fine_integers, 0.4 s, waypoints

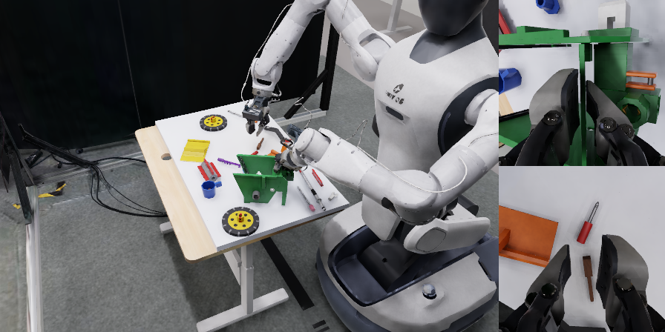R 339 -441 111, 32 26 -91, 65 -76 1, 21. L 355 -210 121, 11 -65 -76, -76 44 -48, 4. Camera 880 695 971, -32 -71 -63, -91 41 0
33914,-44127,11093,-27630,-10317,-5941,2146,35491,-20967,12080,12143,-24918,9934,374

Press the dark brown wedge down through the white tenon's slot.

31866,-46574,7716,-28472,-11689,-2449,2182,35516,-20935,12066,12152,-24946,9920,0
